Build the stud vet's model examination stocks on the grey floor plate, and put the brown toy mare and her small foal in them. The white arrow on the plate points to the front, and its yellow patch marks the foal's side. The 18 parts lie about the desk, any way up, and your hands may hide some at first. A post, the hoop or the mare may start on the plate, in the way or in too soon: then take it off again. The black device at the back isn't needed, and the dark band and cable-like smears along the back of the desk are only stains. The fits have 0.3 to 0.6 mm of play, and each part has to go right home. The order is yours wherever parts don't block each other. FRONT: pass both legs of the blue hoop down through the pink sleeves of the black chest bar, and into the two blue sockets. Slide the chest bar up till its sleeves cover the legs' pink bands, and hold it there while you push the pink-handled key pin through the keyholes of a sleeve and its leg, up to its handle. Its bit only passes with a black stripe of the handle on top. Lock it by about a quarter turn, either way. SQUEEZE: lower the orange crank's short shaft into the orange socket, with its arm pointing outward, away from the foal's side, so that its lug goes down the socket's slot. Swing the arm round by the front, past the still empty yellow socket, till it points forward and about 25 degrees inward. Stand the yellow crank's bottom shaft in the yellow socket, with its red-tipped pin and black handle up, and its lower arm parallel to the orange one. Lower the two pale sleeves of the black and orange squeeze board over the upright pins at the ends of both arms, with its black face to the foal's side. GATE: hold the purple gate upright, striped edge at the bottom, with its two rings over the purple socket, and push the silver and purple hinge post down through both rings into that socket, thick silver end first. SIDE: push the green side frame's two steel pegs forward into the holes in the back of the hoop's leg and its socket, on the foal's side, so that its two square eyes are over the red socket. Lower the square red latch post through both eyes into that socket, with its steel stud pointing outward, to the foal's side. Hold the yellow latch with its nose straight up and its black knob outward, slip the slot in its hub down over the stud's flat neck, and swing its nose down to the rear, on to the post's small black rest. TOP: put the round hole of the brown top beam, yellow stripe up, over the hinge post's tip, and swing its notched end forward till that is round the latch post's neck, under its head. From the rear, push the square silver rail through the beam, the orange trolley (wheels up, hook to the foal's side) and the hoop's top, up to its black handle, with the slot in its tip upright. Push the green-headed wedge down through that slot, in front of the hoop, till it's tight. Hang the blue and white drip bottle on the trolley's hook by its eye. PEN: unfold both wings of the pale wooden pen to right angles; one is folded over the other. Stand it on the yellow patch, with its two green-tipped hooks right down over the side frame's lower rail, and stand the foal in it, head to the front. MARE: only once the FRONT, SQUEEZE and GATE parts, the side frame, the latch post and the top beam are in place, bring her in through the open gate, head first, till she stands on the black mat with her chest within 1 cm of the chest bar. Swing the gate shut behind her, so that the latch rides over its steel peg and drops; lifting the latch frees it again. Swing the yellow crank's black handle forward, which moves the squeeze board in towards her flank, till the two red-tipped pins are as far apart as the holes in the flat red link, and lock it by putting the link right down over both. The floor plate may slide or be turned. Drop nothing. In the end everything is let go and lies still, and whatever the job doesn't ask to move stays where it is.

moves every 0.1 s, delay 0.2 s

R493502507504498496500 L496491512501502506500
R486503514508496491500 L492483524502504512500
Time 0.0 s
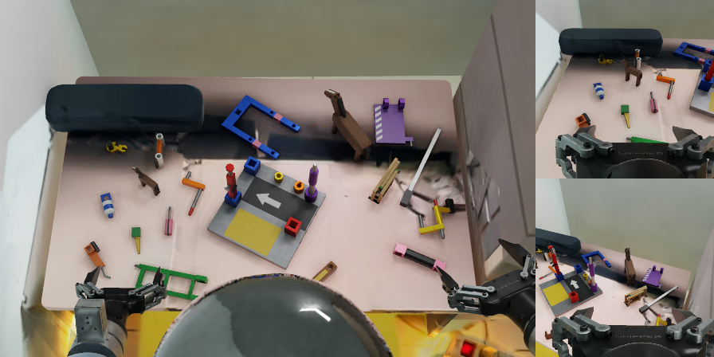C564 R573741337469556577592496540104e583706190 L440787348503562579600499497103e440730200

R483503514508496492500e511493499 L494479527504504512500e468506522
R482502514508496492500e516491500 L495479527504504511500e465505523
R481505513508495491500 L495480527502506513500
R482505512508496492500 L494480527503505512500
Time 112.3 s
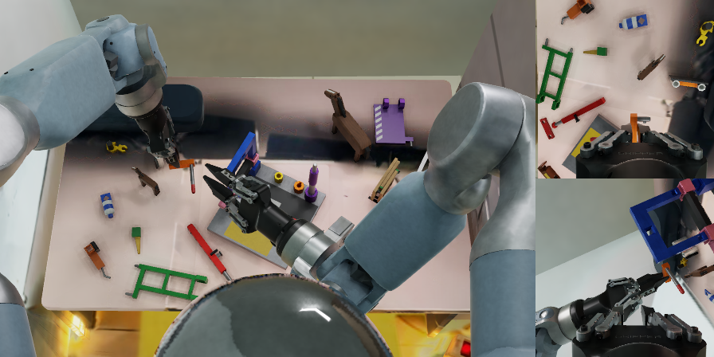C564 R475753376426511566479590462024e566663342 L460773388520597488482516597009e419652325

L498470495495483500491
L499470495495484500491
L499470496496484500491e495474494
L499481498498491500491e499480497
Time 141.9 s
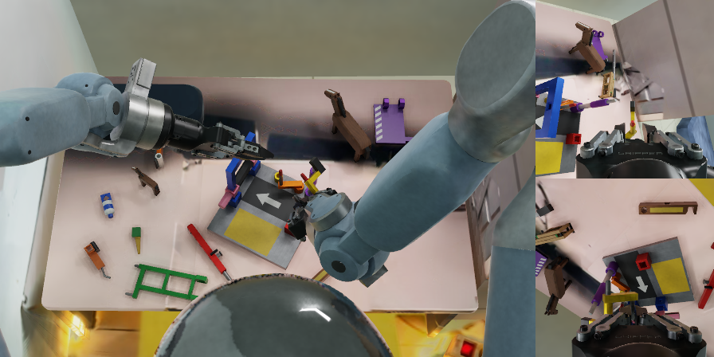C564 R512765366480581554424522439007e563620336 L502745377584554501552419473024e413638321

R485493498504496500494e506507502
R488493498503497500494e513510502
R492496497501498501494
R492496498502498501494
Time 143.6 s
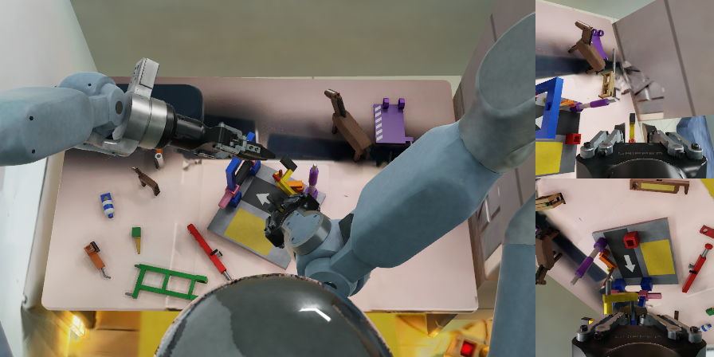C564 R503760364475577559429527435007e570628338 L505747377585553499551418473024e415640322

L508505502
L508505501
L504503501
L504502501
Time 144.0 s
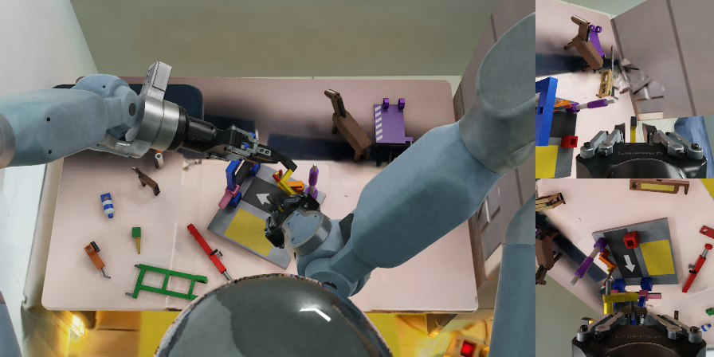C564 R503760364475577559429527435007e570628338 L508749377585553498551418473024e417643323

L505503502
L507504501e499509501
L506504501e498509500
L503501501
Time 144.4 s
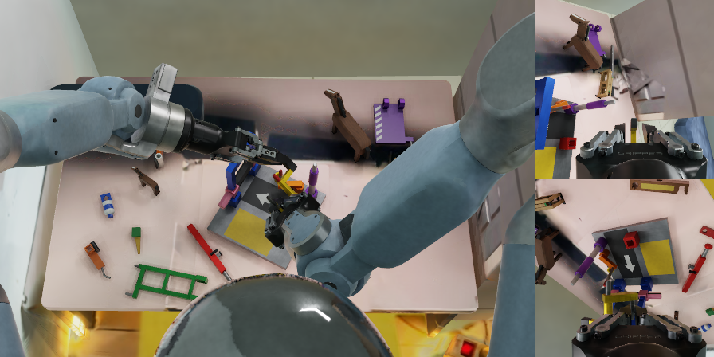C564 R503760364475577559429527435007e570628338 L510751377585553498551418473024e418644324

hold
L499500502500500500475
L499500502500500500475
L499500502500500500485
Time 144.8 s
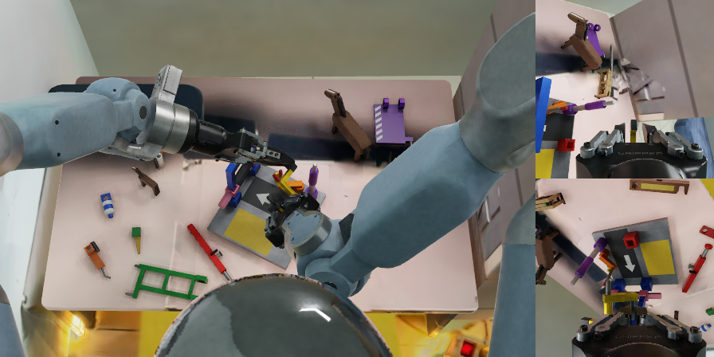C564 R503760364475577559429527435007e570628338 L510751377585553498551418473015e417645324

L500500501500500500492
L500500501500500500492
L500500501500500500492
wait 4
R500500500500499500514
R500500500500499500512
R500500499500500500509
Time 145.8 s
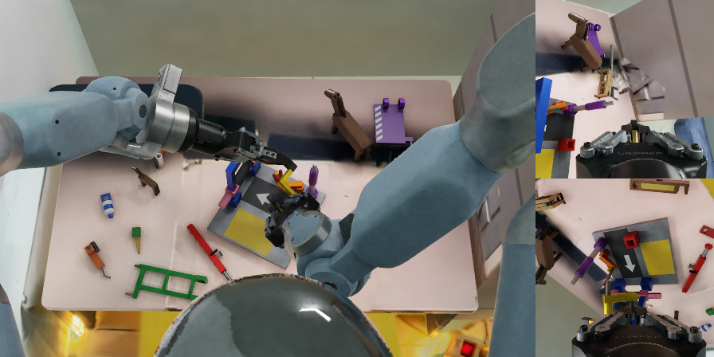C564 R503760364475577559429527435012e570628337 L510751377585553498551418473009e418645324

hold
hold
hold
hold
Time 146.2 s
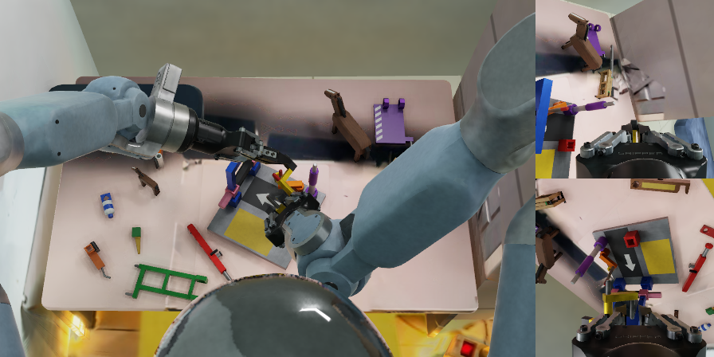C564 R503759364475577559429527435017e571625336 L510751378585553498551418473009e418645324

R503490491
R507479483
R511479487500493498500
R514486494500486496500
R518493501500487494500 L486505504496498500492
R516495503500489495500 L472510508491496500492
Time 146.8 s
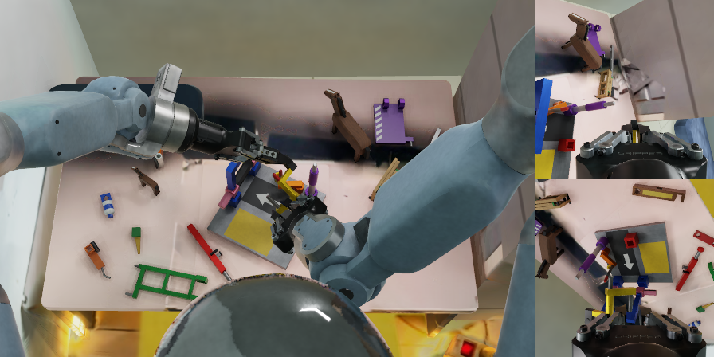C564 R506753360471577556437529428017e574620333 L510751378585553498551418473009e417646324

R513496504500489496500e510484488 L463515512490494500492
R510498504500494497500 L477510509494496500492
R512497505500492496500 L484508516501496504492
R514497504500485494500 L486507524506495506492
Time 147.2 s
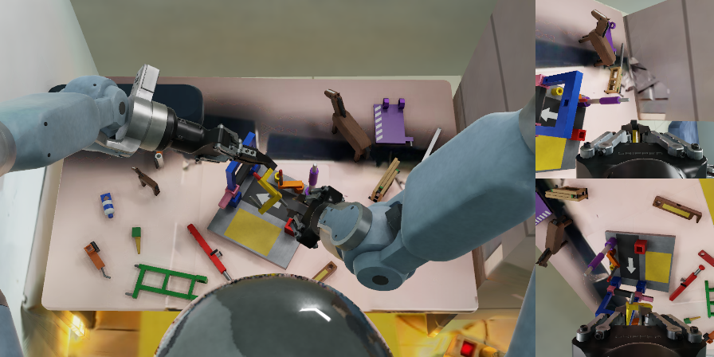C564 R511752360468579552450532420017e578612328 L500755380585552496551415486009e415649324

R521497509500484493500 L496502524513496507492
R521498509500484493500 L509498519516498507492
R522498510501484492500 L519493512516500506492
R521499509500484492500 L522493511517500506492
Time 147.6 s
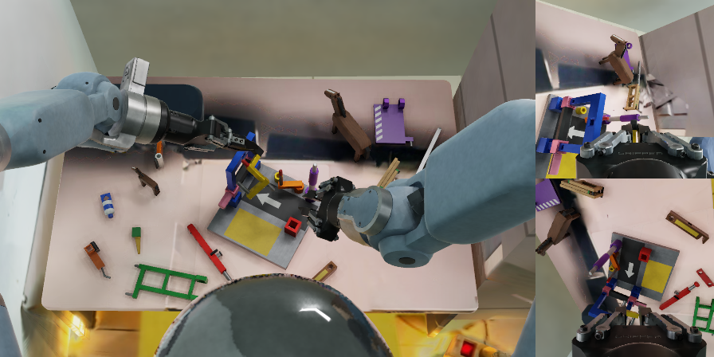C564 R516751361463582543474535410017e579606324 L498757390579560511561424476009e415647323

R520499508500484493500 L522493511517500506492e496493497
R520498509501484493500 L522494509517500506492e496497498
R520499508500484493500 L522493511517499505492
R520499509500483493500 L522495510516501506492
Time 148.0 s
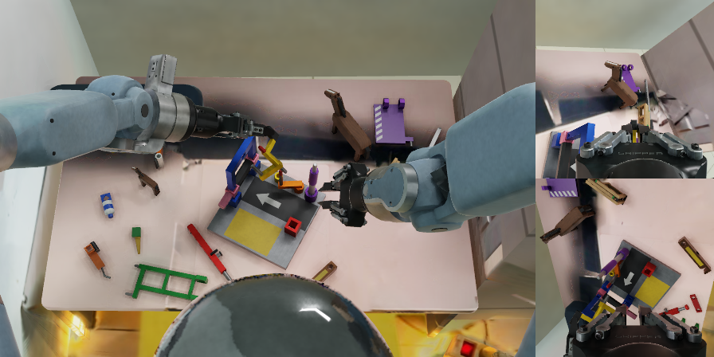C564 R523751363462586533500536407017e578601321 L505755397572564528569440459009e417642323

R521499510501483493500 L521497510516502507492
R521499509501484493500 L518501510516502509492e511501504
R520501508500484492500e506501499 L513510505512504512492e513504505
R520503508500483492500e509504500 L512516502509506513492
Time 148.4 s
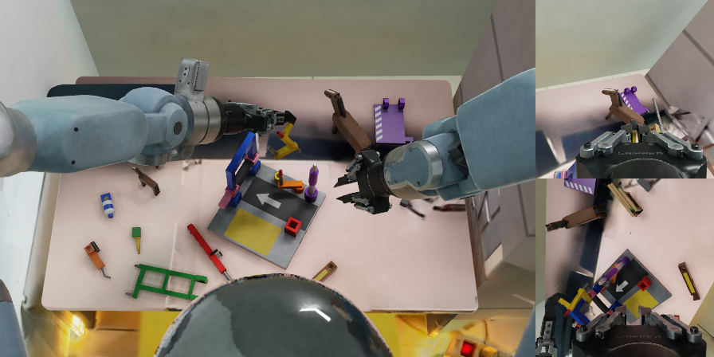C564 R530751365462590523527535410017e576599320 L512755402564564543575462446009e422641325

R517506509500483494500 L507522499505508515492
R518510508500484494500 L499528498502508517492e518508505
R519513507500485493500 L494527500501507516492e510513504
R516512505500487494500e507512507 L498522499500505512492
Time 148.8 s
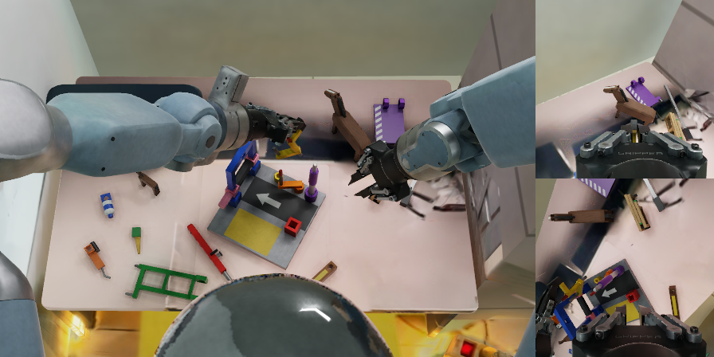C564 R537754367467593514553531421017e577601321 L515764402553574541574483435009e429642327

R513511504500490495500e512512505 L500518498500505510492
R506506505500496498500 L498510500500503506492e498512501
R504504504500496498500 L495510500499502505492e491515500
R506505503500494498500 L497509500499501504492
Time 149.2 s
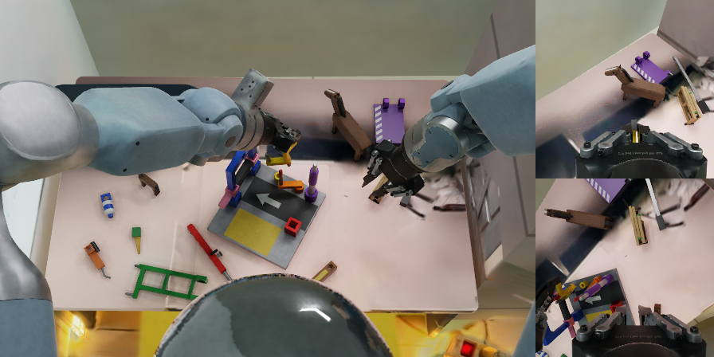C564 R541758369471595510565527429017e578604323 L514771400545582537571493430009e434645329

R507505502500494498500e505506503 L501508499500502505492
R507504502500496498500e506505502 L500507499500502504492
R504503502500497498500 L497508500500502504492e493515500
R503503502500497498500 L495508500500502504492e490518499
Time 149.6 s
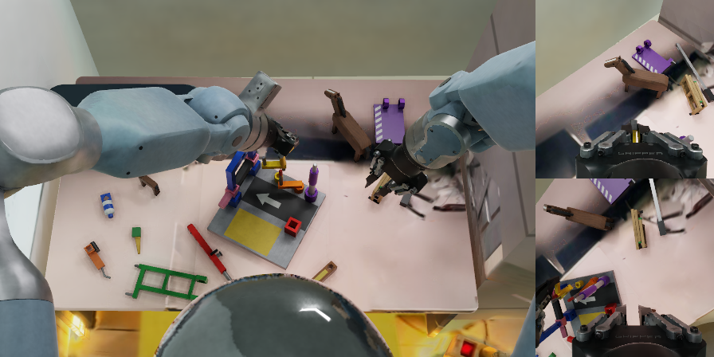C564 R544759369473596508571525434017e578606324 L514774400541584535569496428009e433650329

R503504502500496499500 L500506500499500502492
R504504502500496499500 L501505500499501503492
R503502502 L500504500
R502501502 L499502500e494509499
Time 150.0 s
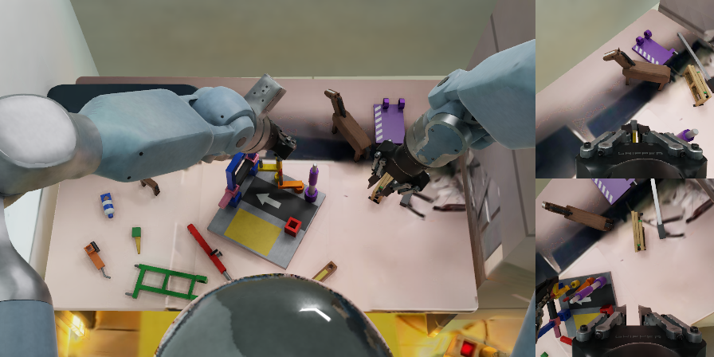C564 R545761369474596506575524438017e578607325 L513777400537587533568499427009e432653329

R502500501 L497502500e493508499
hold
hold
hold
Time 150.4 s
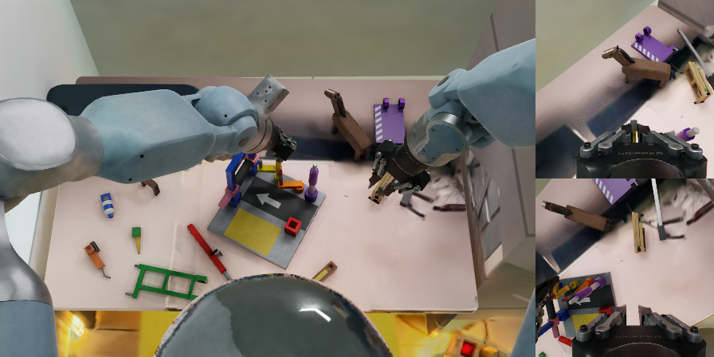C564 R545761370474596506575524438017e578607325 L513778399537587533567500426009e431655329

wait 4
L500501500
L500503500
L501504499499501500492
L501505498
L499504499e495510499
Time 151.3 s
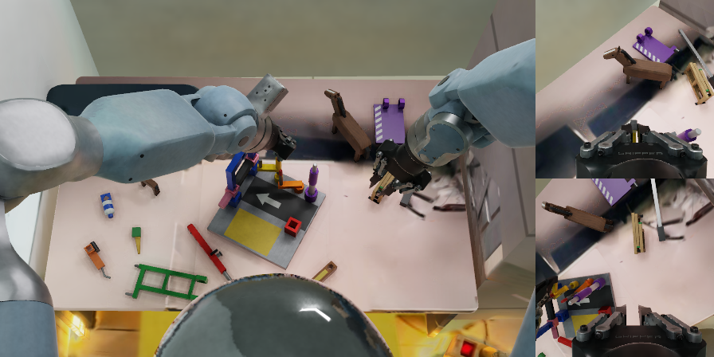C564 R545761370474596506575524438017e578607325 L513778400537587532567499426009e431656329

L498504499e493511498
L500504499
L499506500
L499508500
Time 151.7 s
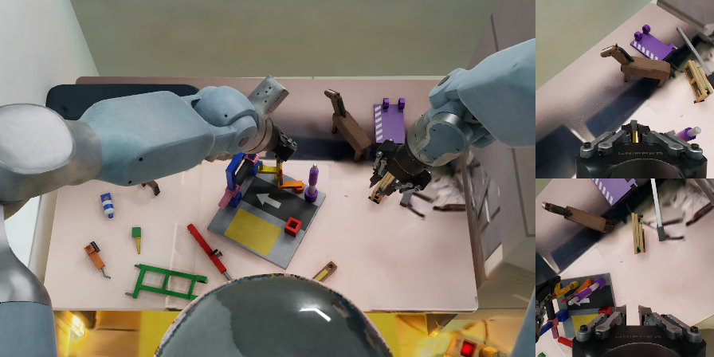C564 R545761370474596506575524438017e578607325 L513779399537587532567498426009e430659329

L499507499
L500508499
L500509499e498512499
L500509499e497513499
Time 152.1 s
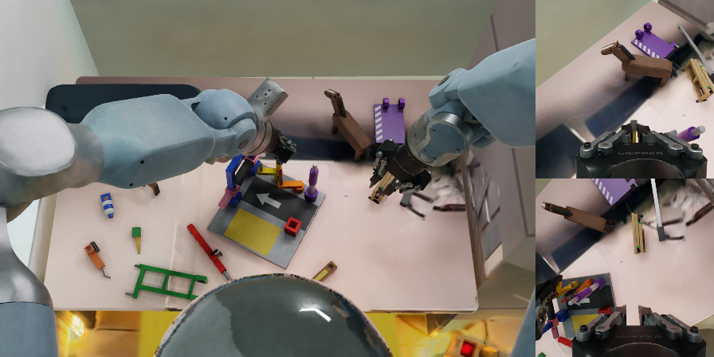C564 R545761370474596506575524438017e578607325 L513781400537587532567499426009e430661329

L500506499
L500503499
hold
hold
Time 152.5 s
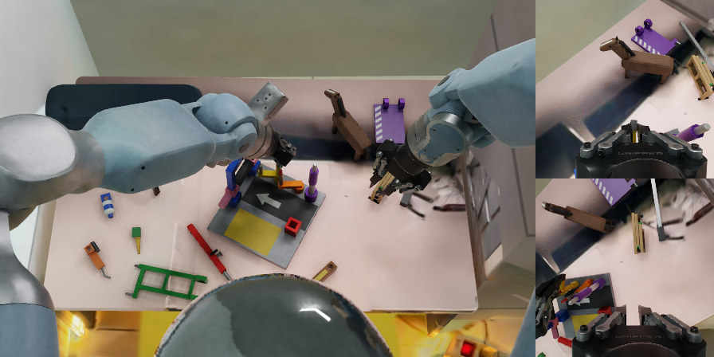C564 R545761370474596506575524438017e578607325 L513784400537587532567499426009e430664328

hold
L500501499500500500514
L500501499500500500512
L500501499500500500509
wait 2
